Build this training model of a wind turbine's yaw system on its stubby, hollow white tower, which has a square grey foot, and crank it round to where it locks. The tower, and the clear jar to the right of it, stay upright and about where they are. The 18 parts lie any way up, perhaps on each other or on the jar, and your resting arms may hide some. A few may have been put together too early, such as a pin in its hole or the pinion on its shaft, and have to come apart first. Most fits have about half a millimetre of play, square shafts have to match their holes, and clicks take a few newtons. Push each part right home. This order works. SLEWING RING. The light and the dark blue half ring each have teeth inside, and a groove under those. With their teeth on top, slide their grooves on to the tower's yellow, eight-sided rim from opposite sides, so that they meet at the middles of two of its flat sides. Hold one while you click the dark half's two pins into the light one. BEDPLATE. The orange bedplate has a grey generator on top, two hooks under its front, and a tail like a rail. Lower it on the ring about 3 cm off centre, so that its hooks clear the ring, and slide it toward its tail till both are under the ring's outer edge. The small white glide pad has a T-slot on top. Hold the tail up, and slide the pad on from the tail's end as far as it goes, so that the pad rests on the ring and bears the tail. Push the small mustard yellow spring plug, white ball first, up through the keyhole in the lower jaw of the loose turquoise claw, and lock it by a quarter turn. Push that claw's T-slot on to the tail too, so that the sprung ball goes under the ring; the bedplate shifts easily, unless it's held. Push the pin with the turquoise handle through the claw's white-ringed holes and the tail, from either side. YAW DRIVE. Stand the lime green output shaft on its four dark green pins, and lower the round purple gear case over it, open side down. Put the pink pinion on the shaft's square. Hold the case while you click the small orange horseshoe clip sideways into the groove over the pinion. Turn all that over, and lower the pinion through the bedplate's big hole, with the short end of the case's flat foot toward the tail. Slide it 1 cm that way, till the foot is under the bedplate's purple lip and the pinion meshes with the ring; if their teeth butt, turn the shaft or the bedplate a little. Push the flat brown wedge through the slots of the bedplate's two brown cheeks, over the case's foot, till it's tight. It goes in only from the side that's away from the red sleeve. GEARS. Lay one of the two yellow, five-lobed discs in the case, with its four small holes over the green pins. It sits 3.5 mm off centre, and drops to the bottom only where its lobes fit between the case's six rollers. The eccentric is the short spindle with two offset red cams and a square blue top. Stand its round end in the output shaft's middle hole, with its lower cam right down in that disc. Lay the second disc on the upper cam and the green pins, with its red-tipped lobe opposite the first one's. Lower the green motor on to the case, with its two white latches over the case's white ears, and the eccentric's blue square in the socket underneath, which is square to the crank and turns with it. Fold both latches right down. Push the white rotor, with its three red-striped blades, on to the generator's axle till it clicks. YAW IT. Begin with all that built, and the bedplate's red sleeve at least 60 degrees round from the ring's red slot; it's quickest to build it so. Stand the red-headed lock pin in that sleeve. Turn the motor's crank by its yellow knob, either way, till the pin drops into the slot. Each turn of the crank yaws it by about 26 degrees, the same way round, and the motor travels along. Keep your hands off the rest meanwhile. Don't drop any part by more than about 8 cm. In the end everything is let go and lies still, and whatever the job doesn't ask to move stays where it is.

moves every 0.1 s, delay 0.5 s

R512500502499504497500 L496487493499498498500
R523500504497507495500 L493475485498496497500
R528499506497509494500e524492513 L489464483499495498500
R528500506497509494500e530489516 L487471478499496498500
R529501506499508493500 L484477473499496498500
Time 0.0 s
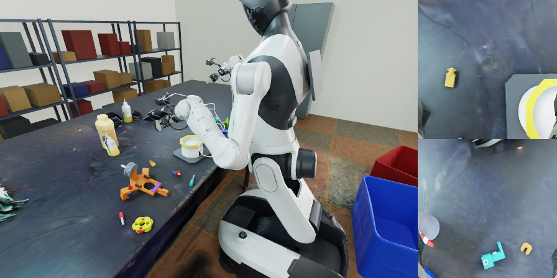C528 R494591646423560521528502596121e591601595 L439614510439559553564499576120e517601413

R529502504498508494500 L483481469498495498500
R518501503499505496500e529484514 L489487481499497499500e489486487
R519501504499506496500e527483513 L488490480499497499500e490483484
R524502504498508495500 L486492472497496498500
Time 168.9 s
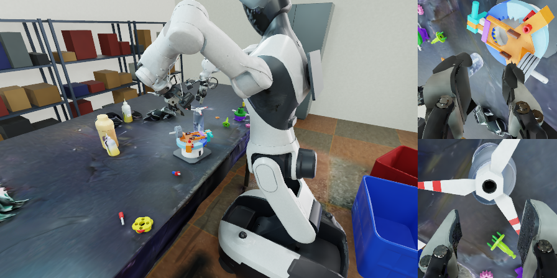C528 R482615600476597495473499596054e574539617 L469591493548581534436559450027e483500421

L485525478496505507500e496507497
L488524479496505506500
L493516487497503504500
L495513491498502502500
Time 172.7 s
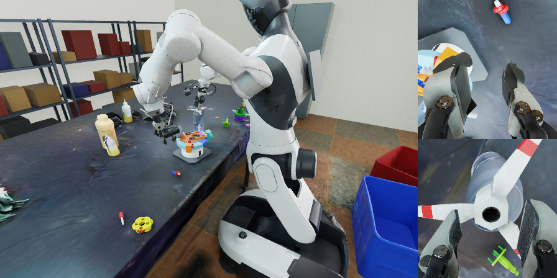C528 R479625599475597494473499596054e569544616 L452618469525596511413528460027e480505421

hold
hold
hold
hold
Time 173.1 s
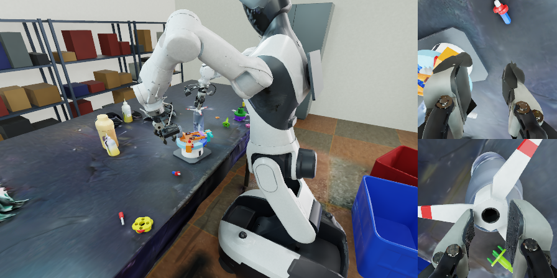C528 R479626599476597494473499596029e569544616 L452618469526596511413528460027e480505421

R501497500 L494505512504499506530
R501493500 L489510524509498512530
R500481500 L490509527511499514520
R498471500 L490506525511500514505
R496462500 L491501523511502513500
R497459500 L492499521510502512500e503497498
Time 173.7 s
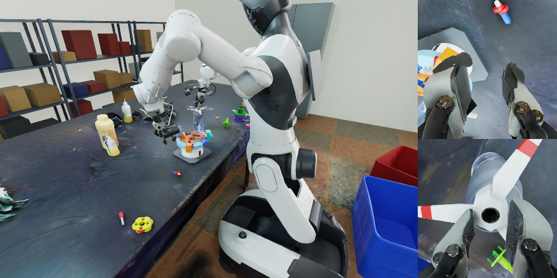C528 R479626599475597494473499596029e569544616 L452618469526596511413528460027e480505421

R497468500 L495498514507501508500e502493505
R495471492494498503490 L496496510506502508500
R495470483489495503490 L494494513508503510500
R493472488491496504490 L497494512507503507500e503491505
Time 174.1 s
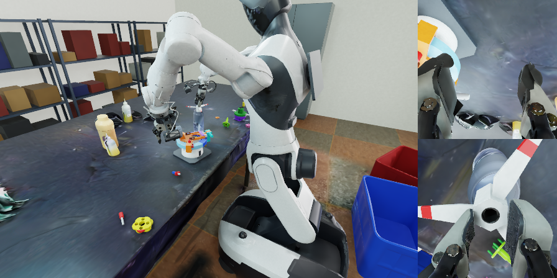C528 R480619599477597494473499596029e570541616 L446621480504596526408514463056e480507418

R491479482491496504490 L499492511508503507500e504486509
R490484472488495504490 L498489511508504510500
R491487473490496504490 L500491508507503507500
R490490471490496504490 L502488510508504507500e505489506
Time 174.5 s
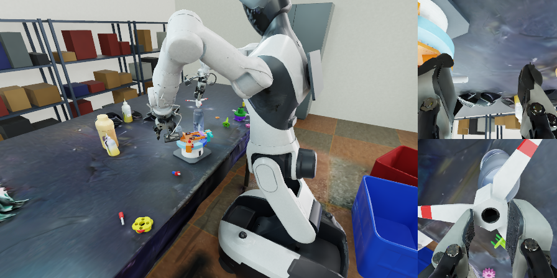C528 R479607597476596488470504595029e572537616 L444620487491592538406504466056e481505418

R489491466488494504490 L503485512509505508500e506485511
R490493470490495503490 L504488508506505507500
R490494471490496504490 L505486507507505507500
R489494466488495505490 L507482510510506507500e507479524
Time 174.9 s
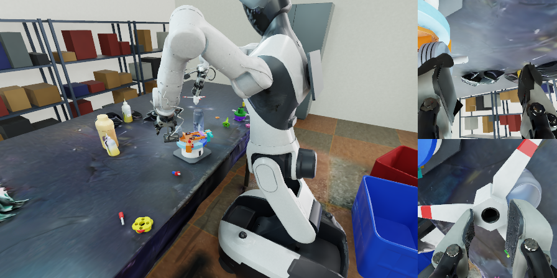C528 R477600589472592473464516592029e572538616 L443617492482586549404497471056e483502419

R491495470490496504490 L507485507507505506500e506480527
R491496470490496504490e492517496 L508485504506505506500
R490495465489495505490e490520495 L512480507508507506500
R491497469490495504490 L511484506507506505500e506485531
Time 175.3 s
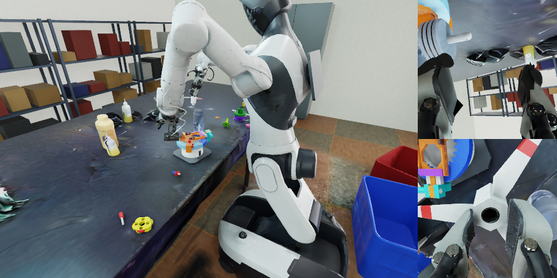C528 R473597577470586458457527586029e569540615 L444611496477577560403490477056e485498421

R491496469489495504490 L513484505507506505500e506486534
R489495466488496505490 L517481506508507506500
R491496470490496504490 L515484504506506505500
R491496470490496504490 L515486511507507504500e503496524
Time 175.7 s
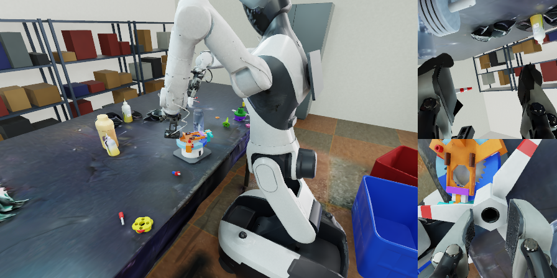C528 R470595565468577444450537578029e567545614 L447604500476566571403483483056e487491430

R489495466488496505490 L516485519509508504500e499499525
R492496469490496504490e489519489 L515490516507507503500
R492496470490496504490e488520488 L508496508503503501500
R490494469489496505490 L503499502e502499522
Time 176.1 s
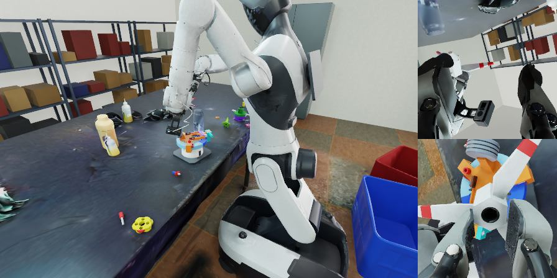C528 R466595552468565431443544569029e563551612 L453596503479555581403477490056e489487442

R491495470489496504490 Le503500529
R495496483494498502490 L501503499
R495496487495499502490 L500502498
R495494486495499503490 Le503502522
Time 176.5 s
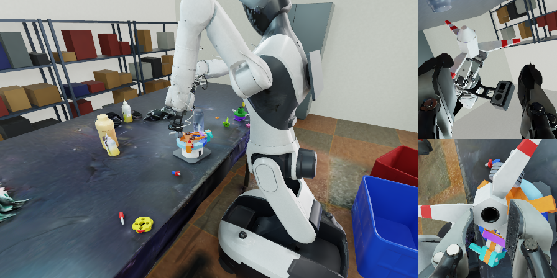C528 R463593541469553421436550559029e559556608 L458591509484545588404472496056e490486449

R496495484495498502490 Le504503531
R496495487496498502490 L501503499
R496495490496499502490
R496496491496499501490
